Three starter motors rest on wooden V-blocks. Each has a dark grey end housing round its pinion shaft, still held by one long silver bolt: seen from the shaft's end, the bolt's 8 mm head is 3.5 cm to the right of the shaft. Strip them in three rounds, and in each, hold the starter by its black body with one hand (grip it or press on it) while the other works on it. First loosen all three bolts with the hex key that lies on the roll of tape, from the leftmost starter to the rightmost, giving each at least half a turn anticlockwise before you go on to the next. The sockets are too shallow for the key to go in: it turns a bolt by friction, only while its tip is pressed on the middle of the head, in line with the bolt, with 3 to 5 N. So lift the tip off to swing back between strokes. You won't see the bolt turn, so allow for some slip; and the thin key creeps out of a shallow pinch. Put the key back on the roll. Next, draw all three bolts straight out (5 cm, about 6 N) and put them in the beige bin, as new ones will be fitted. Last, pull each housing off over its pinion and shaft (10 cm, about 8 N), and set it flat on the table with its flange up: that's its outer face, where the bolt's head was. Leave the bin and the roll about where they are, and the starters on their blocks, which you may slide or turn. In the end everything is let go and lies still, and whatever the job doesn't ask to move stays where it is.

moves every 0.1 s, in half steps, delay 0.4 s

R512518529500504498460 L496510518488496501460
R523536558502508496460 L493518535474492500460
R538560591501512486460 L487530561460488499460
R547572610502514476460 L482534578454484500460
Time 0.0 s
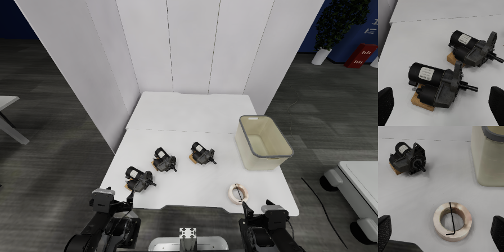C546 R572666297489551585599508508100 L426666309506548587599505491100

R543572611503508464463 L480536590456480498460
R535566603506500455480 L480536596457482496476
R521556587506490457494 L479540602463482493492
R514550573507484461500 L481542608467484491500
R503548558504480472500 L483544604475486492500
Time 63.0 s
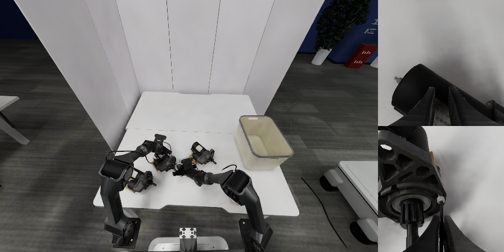C546 R484715365443556560581526553003 L457708389513587547596500472013

R507498509544466452497 L497514490
R507498511544466452497 L497514490
R505496510530478469497 L497514490
R502496506515490485497 L497514490
R500496504506498498497 L497514490
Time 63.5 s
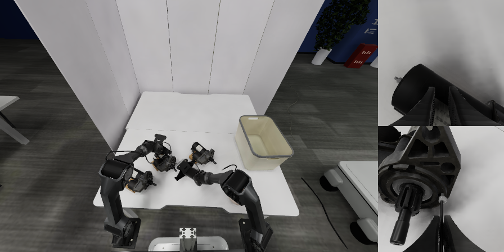C546 R485716366445557561564482575003 L457708389513587547596500472013

R500498504 L497514490494498501500
R500498504 L497514490
R500496504 L497514490
R500496504 L497514490
R500498504 L497514490
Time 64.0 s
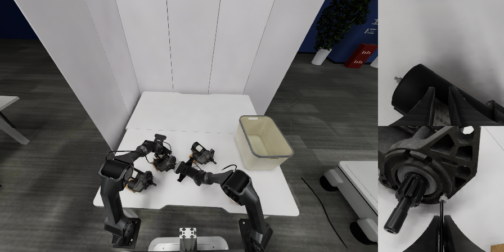C546 R486716367446557562551464578003 L457708389513587547596500472013

R500498504 L497514490
R500498504 L497514490
R525492488498504504497 L507486493492500501500
R548488472495508508497 L518456496492500499500
R583482461483518517497 L557438505487500493500
R608490453472524522497 L594422520489502489500
R635482458472524524497 L629414535495506484500
R649472463478520524497 L646416538499510484500
R658468475484520521497 L653422529503518488500
R659472485486522521497 L654426521507526491500
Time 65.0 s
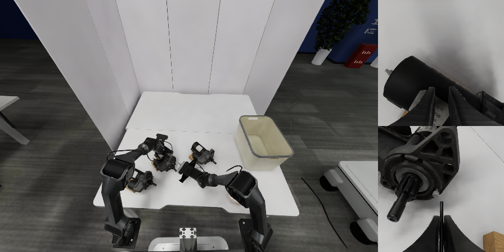C546 R494710363445553564561472575003 L463705387513592536596498471013

R661486500482532522497 L654426513516536497500
R662500512478540522497 L651424511522540500500
R656524521472544520497 L635430511526538500500
R653540525466546521497 L619434512528534500500
R620572518461532513497 L580462515522520496500
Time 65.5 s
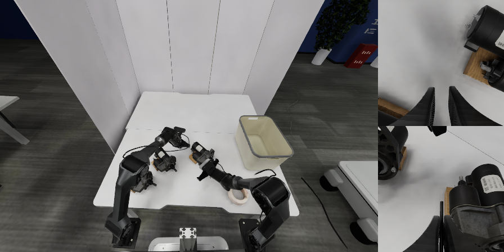C546 R525700362447548570577492563003 L494697392522593530590492457013

R589598511456520506497 L548488520518510494500
R541604509462504499497 L522488520514504495500
R509594509470496499497 L512474523513502493500
R498566500480496498497 L508460521513500493500
R501546490484498497497 L508452521513500493500
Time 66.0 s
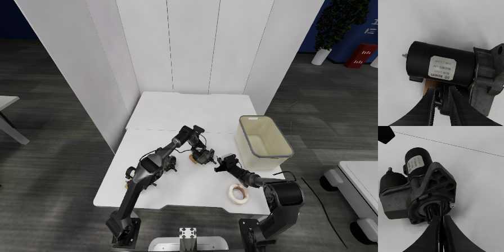C546 R552703370459552575590513541003 L516696391527591532579498439013

R505532484488500497497 L508452519513500493500
R507528483488500497497 L506452520513500491500
R506530481488502495497 L505458516511500493500
R508530481490502495497 L503466512509500493500
R509528483490502495497 L502478506506500496500
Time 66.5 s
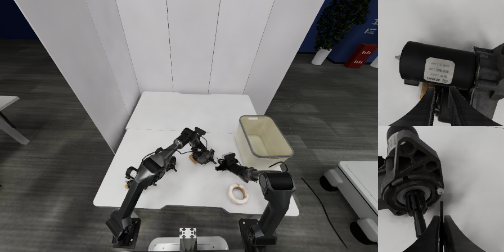C546 R552711374457558569589517541003 L517698392527591533579499439013

R509522485492502497497 L500488504
R505514492
R502506496
hold
hold
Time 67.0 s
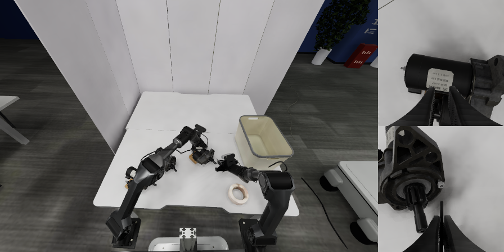C546 R552714372458561567590518541003 L518692394530588537579499438013

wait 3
R498502502 L498518518498498502500
R495506506500500504497 L497532536496496502500
R493510509 L503544540496496502500
R491508513501500506497 L507552532496496504500
R489500517502500506497 L510548519
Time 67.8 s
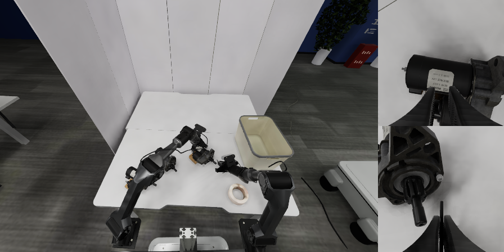C546 R553715371458562566590518540003 L518692395530587538579499438013

R490494519504500506497 L511542513
R489492517504498506497 L511530509500500500500
R487492517504498506497 L511520507502500498500
R487492515504498506497 L506520503
R485492515504498506497 L506526501
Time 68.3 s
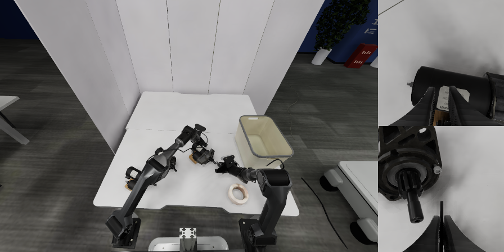C546 R552719372458564565590520539003 L519701402529588538580500440013

R485492513504496506497 L504530500
R485490513504496506497 L504526500
R487490511504496506497 L504514500
R489490511504496504497 L508510497
R489490511504496504497 L509512491
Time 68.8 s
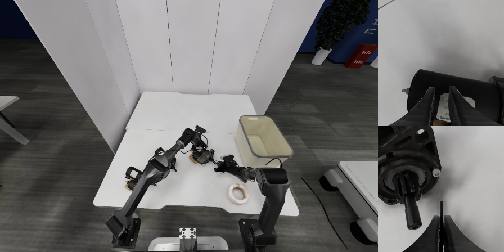C546 R552720373457563565590521539003 L519707403528588538580500440013

R489490509504498504497 L511516487498502500500
R489490509504498504497 L515520483
R489490509504496504497 L516524481494504502500
R491490509504496504497 L514524481494504504500
R491490509504498504497 L511522483494504504500
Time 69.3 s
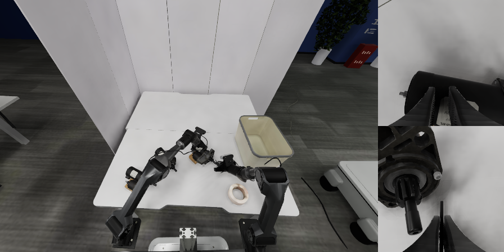C546 R551720374456562564589523539003 L520708404530587540580500440013

R491490509506498501497 L507522483494502504500
R493492509 L505522486494502504500
R497494506 L505522486494502504500
R498496504 L505522486494502502500
L503522486494500502500
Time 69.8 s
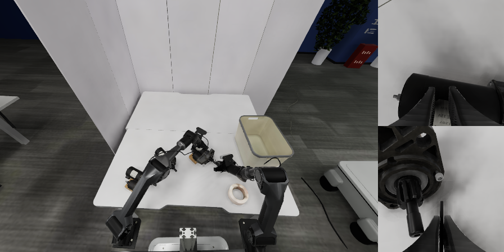C546 R550719374455562564589523540003 L522708403531586540579500439013

L501520488494500504500
L501520488494500502500
L501518488494502502500
L499516492
L497516492
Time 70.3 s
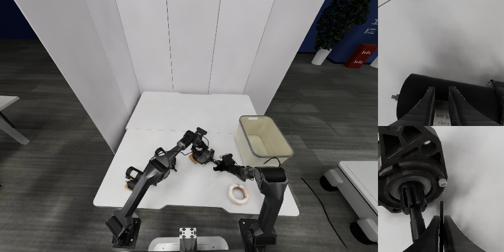C546 R549719375454560565588523541003 L522708403531586540579500439013

R508504503496506500497 L498514494
R517506507492512503497 L499514494
R514506505492510503497 L499514494
R512508501492508501497 L499514494
R500500500498502502497 L499514494
R492492501502496504497 L499514494
R492490505504494502497 L499514494
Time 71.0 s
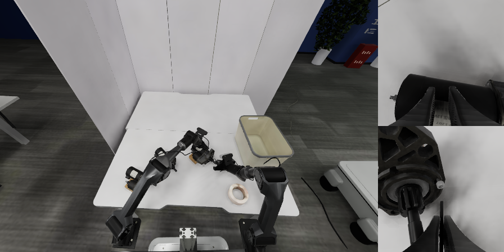C546 R550719376455561566589524539003 L523708403531586540579501439013

R493488509506494501497 L498514494
R495488510504496500497 L499514494
R497490510504496500497 L499514494
R499492508 L498514494
R499492508504498500497 L499514494
